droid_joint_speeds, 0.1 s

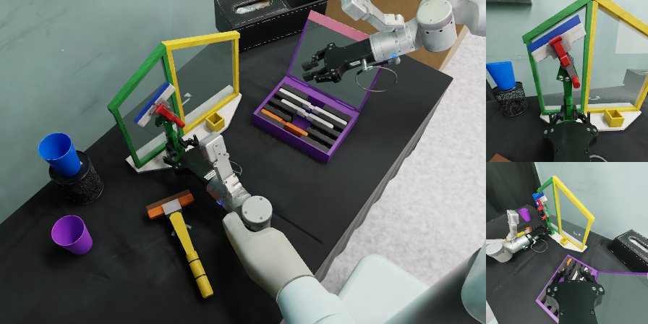R joints 47 70 -65 -114 72 19 -7, 497 -158 182, 70 51 -50, 59 -81 0, 22. L joints -32 10 47 -50 -32 -19 19, 652 116 67, 99 -13 -6, -13 -99 0, 22. Camera 213 419 840, 33 -40 -86, -78 -63 0

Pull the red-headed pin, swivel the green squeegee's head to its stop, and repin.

[0.00, 0.00, 0.00, 0.00, 0.00, 0.00, 0.00, 0.68, -0.02, -0.02, 0.02, 0.05, 0.06, -0.02, 0.04, 0.42]
